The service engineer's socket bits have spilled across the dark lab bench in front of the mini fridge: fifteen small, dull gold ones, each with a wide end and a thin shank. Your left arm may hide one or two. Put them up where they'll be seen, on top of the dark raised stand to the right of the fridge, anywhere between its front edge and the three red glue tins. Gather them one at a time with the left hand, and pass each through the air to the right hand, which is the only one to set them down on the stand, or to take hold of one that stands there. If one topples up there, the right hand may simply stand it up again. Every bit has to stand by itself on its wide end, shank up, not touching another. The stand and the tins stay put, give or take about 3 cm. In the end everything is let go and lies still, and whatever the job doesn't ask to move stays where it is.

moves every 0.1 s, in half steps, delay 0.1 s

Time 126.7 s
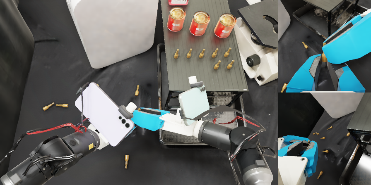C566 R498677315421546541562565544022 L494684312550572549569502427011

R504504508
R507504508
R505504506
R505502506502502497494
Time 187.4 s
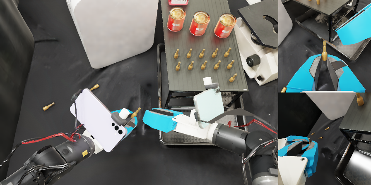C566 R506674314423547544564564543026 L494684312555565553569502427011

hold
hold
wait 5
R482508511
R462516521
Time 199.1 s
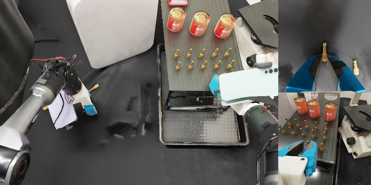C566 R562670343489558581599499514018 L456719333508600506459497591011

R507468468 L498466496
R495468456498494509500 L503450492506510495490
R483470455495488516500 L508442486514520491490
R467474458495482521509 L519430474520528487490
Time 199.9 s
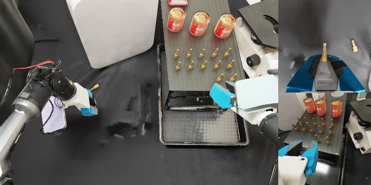C566 R560666333475560576597514521026 L461705329517597517477487597011

R459484477500488513500 L546444472518516489490
R457486478500488513500 L555442469520518487490
R454488478500490513500 L558442466521520488490
R455488479500490513500 L558444466521518488490
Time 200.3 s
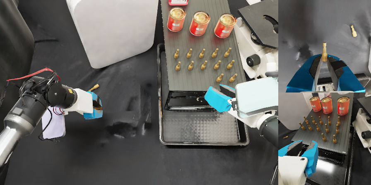C566 R555666330467560573595520526026 L467697325524594524486479597011

R449492475499490514500 L539460477528554506490
R441498472498488516500 L521476488536590522490
R435500470495488516500 L508488496544618535490
R431500469495488516500 L506490499547626540490
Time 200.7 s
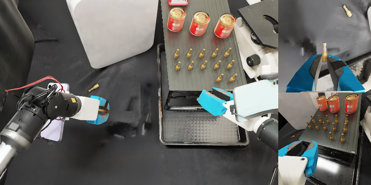C566 R549666327461559571592526530026 L473693321529591529521465591011

R431500469495488516500 L506490499547628540490
R428502469496488519500 L506490499547628540490
R428502469496488519500 L502490501548630543490
R428502469494488518500 L504488501548630543490
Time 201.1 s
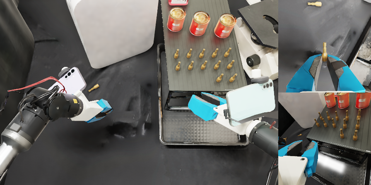C566 R540667324453558567588533534026 L473693319530591529581460542011

R430502470494488518500 L503490500548630543490
R430502473494488518500 L499488502548630543490
R432504474494488518500 L520472490544596528490
R433504476494490518500 L542456477537560510490
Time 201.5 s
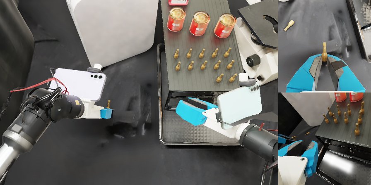C566 R531669320445556561583541537026 L473693319531591528592479467011

R451500482496494515500 L541458475524528498490
R450500483496494515500 L542458477522518494490
R447502484496492515500 L547460477524518495490
R458500489496494512500 L535470483518512496490
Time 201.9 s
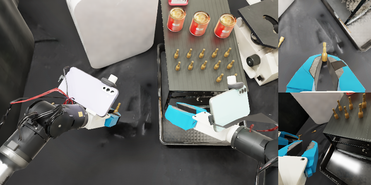C566 R523670317438554556578548540026 L480687315537587534582486445011

R457502488495492514500 L535472486519512494490
R454504488494492515500 L534474488522510494490
R460506490494494515500 L529478491519510494490
R462508491493494512500 L526480495519510494490
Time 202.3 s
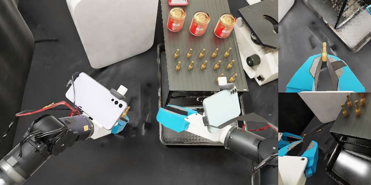C566 R516671315432552552573553543026 L487684312542582539577491437011

R465508494493494512500 L524484501518508496490
R466508495493494512500 L523486499518508496490
R469506495494494511500 L519486501516508495490
R475504494496496509500 L512486504514504495490
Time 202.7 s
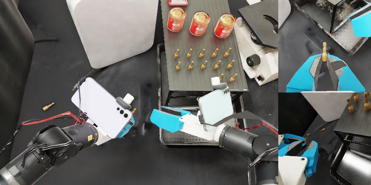C566 R512672315428550548569557543026 L491684311545578543573495432011

R479504495496496509500 L511490506514504495490
R478506496496496509500 L511492506514506495490
R476506495496494509500 L510494507515506496490
R475506494496494509500 L511494508515506496490
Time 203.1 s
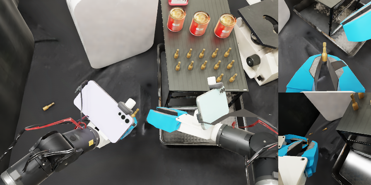C566 R509673315426549546567560544026 L493684311548575546571498429011

R481504496497496508500 L508490506512504497490
R486502495497498508500 L504488505508502496490
R489500494496498505500 L500486503
R492500494 L500486503
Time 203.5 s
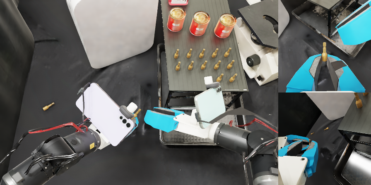C566 R507674315424548544565562545026 L494685312549573548569501427011

R492500494 L500488503
R492498494 L499488502
R492498494 L499490502
R492498494 L499494502
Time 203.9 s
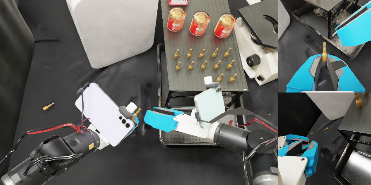C566 R507674315424547544564562545026 L494684312550572548568502427011

R494500495
R497500498
R500500497
hold
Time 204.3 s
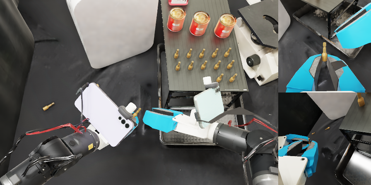C566 R506674314423547543563563544026 L494683312550571549568502427011

hold
hold
hold
R481510509
R460520517
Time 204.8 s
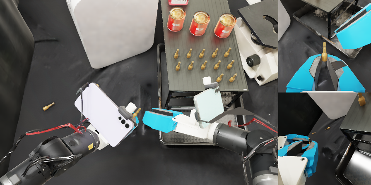C566 R506674314422547542563564544026 L494683312550571549568502427011

R457524525
R466524529
R484514525504504498494
R497508518504504498494
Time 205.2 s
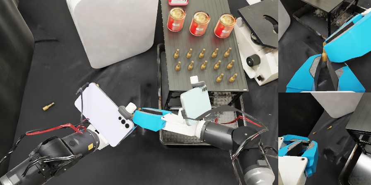C566 R499677316422547541562565544025 L494683312550571549568502427011

R502504511
R504502508
R504502508
R504502508
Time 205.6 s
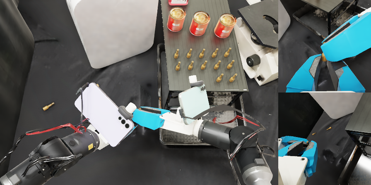C566 R498677317422546542562565544021 L494683312550571549568502427011

R502502507502502497494
R502500504501502498494
hold
hold
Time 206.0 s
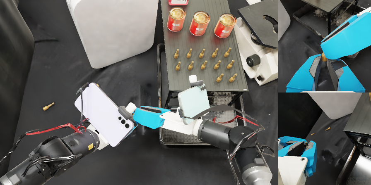C566 R498678317423547543563564544016 L494683312550571549568502427011

hold
hold
R500498500500500500484
R500498500500500500484
R502500501500500500494
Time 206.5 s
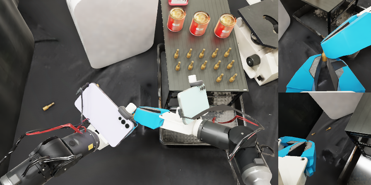C566 R498678317423547543563564544006 L494683312550571549568502427011

R502500501500500500495
R502500501500500500495
L500500500500500500516
L500500500500500500516
L500500500500500500512
hold
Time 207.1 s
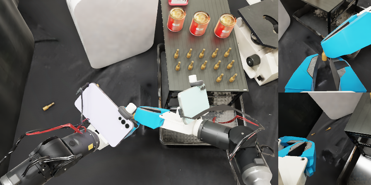C566 R498678317423547543563564544005 L494683312550571549568502427025

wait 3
R508492499 L492488491
R517484497 L482474484
R531472505506506492495 L465476487503496512500
R540462513512514484495 L451486496508492523500
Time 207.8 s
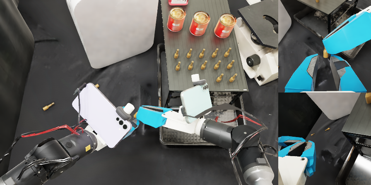C566 R501677318423547544564563543005 L493680311551571550568502427025

R553460519515518479495 L442508514509488529500
R564462528515520479495 L435522531510488530500
R571468532514520478495 L439532539508490526500
R574470535514520478495 L443540543507492525500
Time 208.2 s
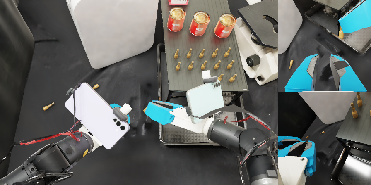C566 R508671320432552552573554542005 L485679314540572557571515431025

R575472533513518480495 L445552544504492525500
R578474535513518480495 L447556548503492522500
R577476534513518480495 L450552550505494521500
R575478530513516480495 L453550550504494518500
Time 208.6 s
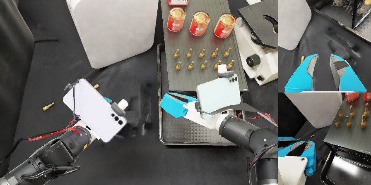C566 R520668326443556561582543537005 L477685321529574561572525435025

R576478532513516480495 L456552549503496520500
R577478534513516480495 L456554549503496520500
R575480536514516478495 L457554548503496520500
R579484538514518478495 L457554548505496521500
